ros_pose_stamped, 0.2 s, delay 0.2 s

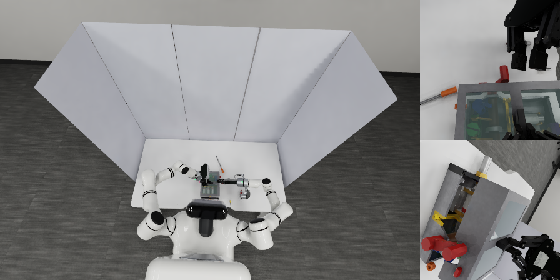R 340 -71 202, 15 91 -39, -48 42 77, 25. L 341 5 142, 2 -50 -87, -100 -4 0, 10. Camera -82 -11 1504, 50 2 -87, 6 -100 1
right_pose: {position: {x: 0.3397, y: -0.0708, z: 0.2023}, orientation: {x: -0.167, y: 0.818, z: 0.513, w: 0.198}}
right_gripper: {position: 0.0255}
left_pose: {position: {x: 0.3411, y: 0.0055, z: 0.1424}, orientation: {x: 0.697, y: -0.669, z: 0.187, w: 0.179}}
left_gripper: {position: 0.0100}

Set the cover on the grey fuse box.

right_pose: {position: {x: 0.3396, y: -0.0708, z: 0.2022}, orientation: {x: -0.167, y: 0.818, z: 0.514, w: 0.198}}
right_gripper: {position: 0.0244}
left_pose: {position: {x: 0.3411, y: 0.0055, z: 0.1366}, orientation: {x: 0.699, y: -0.665, z: 0.187, w: 0.183}}
left_gripper: {position: 0.0000}
